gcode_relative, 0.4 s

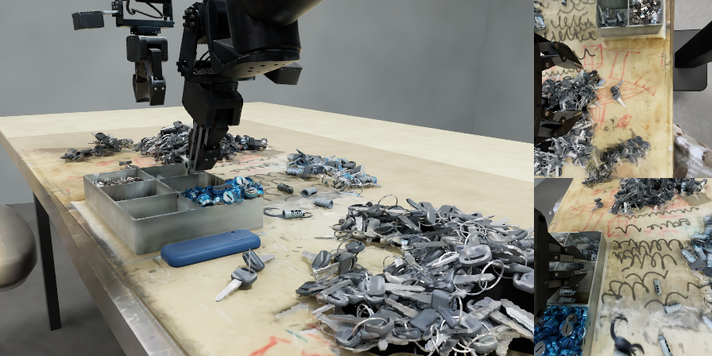R 317 12 72, 0 40 -91, -1 -91 -40, 12. L 341 282 136, 0 -1 -100, 1 100 -1, 68. Camera 6 -637 226, 54 81 -25, 83 -55 1

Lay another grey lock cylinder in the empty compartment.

T1 G91 G1 X0.3 Y0.0 Z-7.2 A0.0 B-0.1 C0.1 S0.0
T2 G91 G1 X0.0 Y0.0 Z0.0 A0.0 B0.0 C0.0 S69.8
